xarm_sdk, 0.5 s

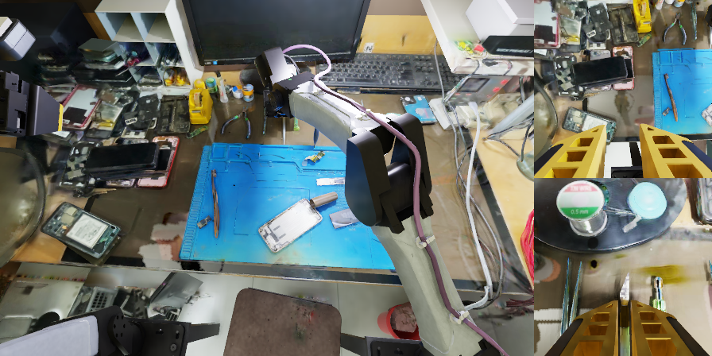R 587 5 21, 67 -2 -74, 2 -100 4, 7. L 273 331 294, 46 -1 -89, -1 -100 1, 24. Camera 59 3 546, 48 6 -87, 7 -100 -3
right.set_servo_cartesian([586.7, 5.2, 20.9, 177.1, -41.9, 2.9])
right.set_gripper_position(62)
left.set_servo_cartesian([273.3, 330.5, 293.8, 179.3, -27.7, 0.0])
left.set_gripper_position(224)

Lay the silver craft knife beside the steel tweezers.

right.set_servo_cartesian([594.0, 14.1, 12.5, 180.2, -44.9, 0.1])
right.set_gripper_position(31)
left.set_servo_cartesian([273.3, 330.4, 293.9, 179.3, -27.7, -0.1])
left.set_gripper_position(227)
